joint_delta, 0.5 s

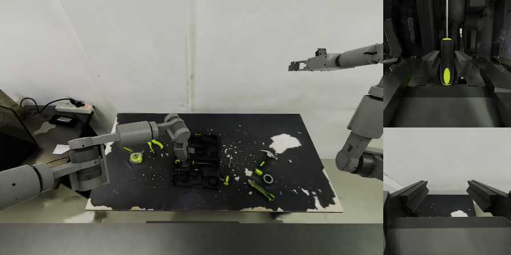R joints 131 -76 -62 -108 10 104 -5, 740 -440 461, 74 1 -67, 1 -100 -1, 73. L joints 37 106 -26 -33 -50 64 33, 528 28 42, -1 -14 -99, -100 7 0, 28. Torso joints 77. Base. Camera 107 0 919, 59 0 -81, 0 -100 0

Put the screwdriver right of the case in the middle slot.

L500500500503500500501515 B500500500
